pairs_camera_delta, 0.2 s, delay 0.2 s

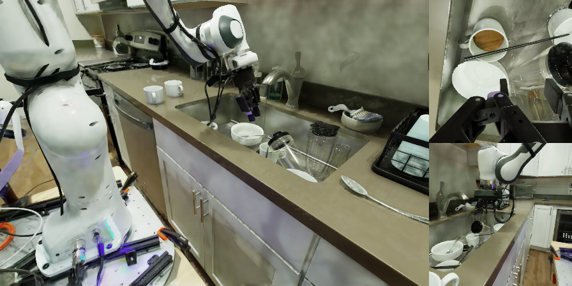R 141 -95 732, 33 90 29, 52 -43 74, 47. Camera 345, 0 -87 -50

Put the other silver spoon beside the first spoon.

position x=-32 y=-24 z=+42 rotation rx=-1.2 ry=+2.0 rz=-0.9 grip=-1
